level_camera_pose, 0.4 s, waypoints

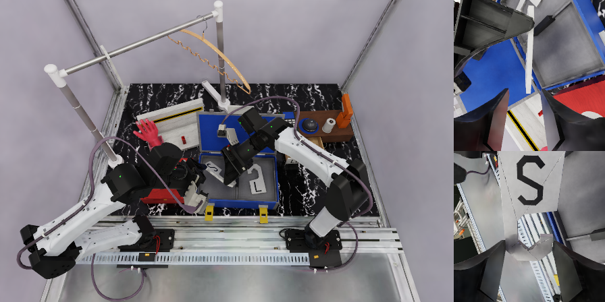R 11 756 339, -71 65 -27, 38 68 63, 57. L -80 699 326, 71 66 24, -46 70 -55, 37. Camera 947, 0 86 50, 100 0 0
R503689335429565473538568563057 L480675332571566524454570445037

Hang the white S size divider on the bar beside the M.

R502689334427561468533572561042 L480677331571567523453569446037
